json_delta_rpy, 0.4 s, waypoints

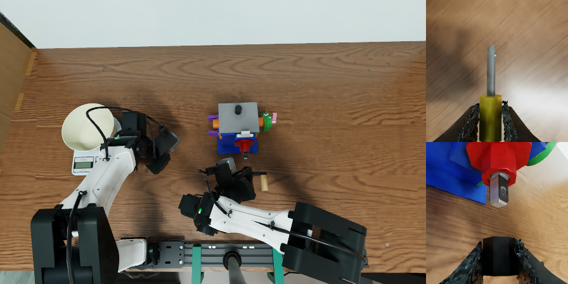R 226 -32 97, 75 -42 -51, 6 -72 69, 24. L 288 224 54, 21 -19 -96, -68 -73 0, 13. Camera 68 33 799, 34 4 -94, 0 -100 -4

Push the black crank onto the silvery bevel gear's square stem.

{"right": {"position": {"x": 8.2, "y": 2.1, "z": 3.1}, "rotation": {"roll": -0.7, "pitch": -2.3, "yaw": -0.1}, "grip": 0.00}, "left": {"position": {"x": -0.9, "y": -2.7, "z": -2.7}, "rotation": {"roll": -0.5, "pitch": 0.1, "yaw": -0.5}, "grip": 0.00}}
